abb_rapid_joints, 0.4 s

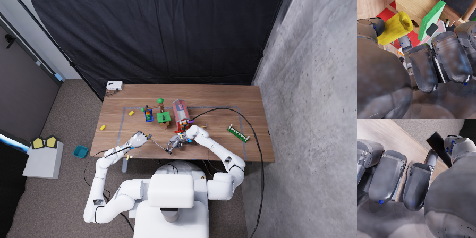R joints -29 -37 -51 -110 7 -37 57, 317 67 94, -83 39 -40, -52 -27 81, 14, tips -53 -151 231, -51 -172 231, -28 -145 135, -6 -146 132, 13 -153 122. L joints 93 42 -29 -125 79 -45 20, 392 216 195, 62 -12 -78, 59 -58 56, 21, tips -68 152 216, -69 183 217, -37 152 123, -16 154 122, 3 162 113. Camera -103 -32 1455, 46 2 -89, 1 -100 -2
T_ROB_R: MoveAbsJ [-29.0,-36.7,-50.9,-109.8,6.7,-37.1,56.7], vmax, fine, tool0;
T_ROB_R: g_MoveTo 13.8;
T_ROB_R: Set_thumb [-53.2,-150.7,231.1];
T_ROB_R: Set_index [-51.1,-172.5,231.4];
T_ROB_R: Set_middle [-27.8,-145.1,135.3];
T_ROB_R: Set_ring [-6.3,-146.4,131.6];
T_ROB_R: Set_little [12.8,-152.7,122.5];
T_ROB_L: MoveAbsJ [93.0,42.1,-28.9,-124.6,78.9,-44.7,20.4], vmax, fine, tool0;
T_ROB_L: g_MoveTo 21.0;
T_ROB_L: Set_thumb [-67.8,151.8,215.6];
T_ROB_L: Set_index [-68.6,182.9,217.4];
T_ROB_L: Set_middle [-36.6,151.7,123.2];
T_ROB_L: Set_ring [-15.8,154.2,121.6];
T_ROB_L: Set_little [3.3,161.7,113.4];

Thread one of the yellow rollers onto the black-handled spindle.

T_ROB_R: g_MoveTo 0.0;
T_ROB_R: Set_thumb [-53.3,-150.6,231.1];
T_ROB_L: MoveAbsJ [93.2,41.9,-29.0,-124.8,79.4,-44.5,20.7], vmax, fine, tool0;
T_ROB_L: g_MoveTo 30.8;
T_ROB_L: Set_thumb [-69.8,148.2,216.8];
T_ROB_L: Set_index [-69.4,184.8,217.9];
T_ROB_L: Set_ring [-15.9,154.3,121.5];
